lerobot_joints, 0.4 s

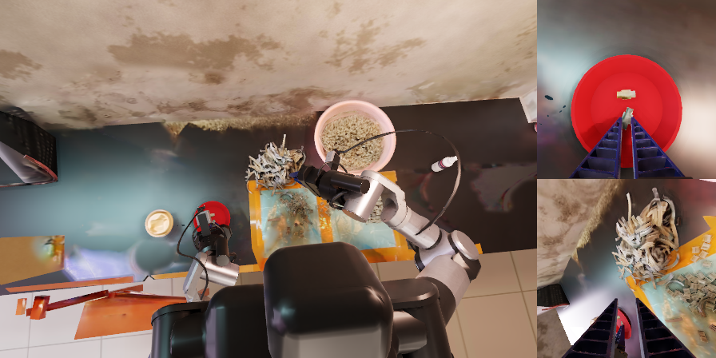R joints -25 -48 28 -127 -48 64 3, 378 -70 163, 47 48 -74, -46 -58 -67, 24. L joints 20 21 -26 -130 -16 69 47, 268 224 19, 57 12 -81, 21 -98 0, 13. Camera 141 39 1121, 24 -3 -97, -10 -99 0
{"right_j1.pos": -25.2, "right_j2.pos": -47.9, "right_j3.pos": 28.2, "right_j4.pos": -126.8, "right_j5.pos": -48.0, "right_j6.pos": 64.2, "right_j7.pos": 3.5, "right_grip.pos": 24, "left_j1.pos": 19.8, "left_j2.pos": 21.3, "left_j3.pos": -26.1, "left_j4.pos": -130.1, "left_j5.pos": -16.4, "left_j6.pos": 69.1, "left_j7.pos": 46.6, "left_grip.pos": 13}

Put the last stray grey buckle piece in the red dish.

{"right_j1.pos": -25.2, "right_j2.pos": -47.9, "right_j3.pos": 28.2, "right_j4.pos": -126.8, "right_j5.pos": -48.0, "right_j6.pos": 64.2, "right_j7.pos": 3.5, "right_grip.pos": 24, "left_j1.pos": 19.8, "left_j2.pos": 21.2, "left_j3.pos": -26.2, "left_j4.pos": -129.8, "left_j5.pos": -16.7, "left_j6.pos": 68.6, "left_j7.pos": 46.4, "left_grip.pos": 26}
